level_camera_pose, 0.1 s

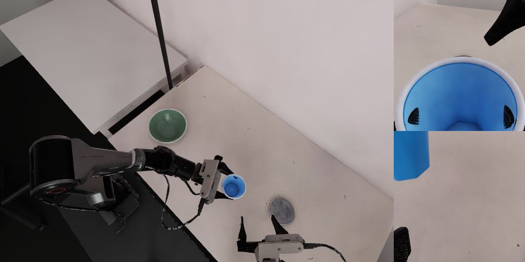R 183 632 -1, 1 50 87, 99 -10 5, 89. L 105 601 94, 88 37 -30, -33 3 -94, 62. Camera 751, 0 90 43, 100 0 0
R546658250501550587599490505089 L526650273588537470467503406062

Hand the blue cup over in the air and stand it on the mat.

R541655250490544589599495513088 L527655274587540471468499405061
